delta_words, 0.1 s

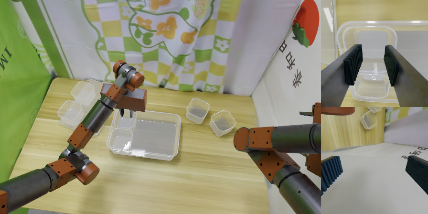R 373 575 275, 6 83 56, 9 -56 82, 88. L -137 862 499, -4 100 1, 99 4 -15, 30. Camera 953, 0 85 52, 100 0 0

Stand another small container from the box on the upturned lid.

R tipaway 0 L right 24 down 3 near 9 ccw 2 close 1
